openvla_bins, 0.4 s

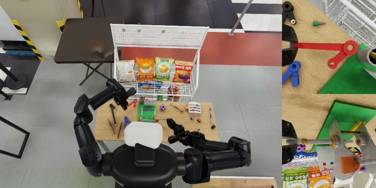R 215 211 1350, -47 -46 76, 3 -87 -50, 11. L -142 117 1390, -1 41 91, 62 72 -32, 13. Camera 1347, 1 -50 -86

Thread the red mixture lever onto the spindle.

128 128 128 128 128 128 0 142 110 87 165 136 170 0
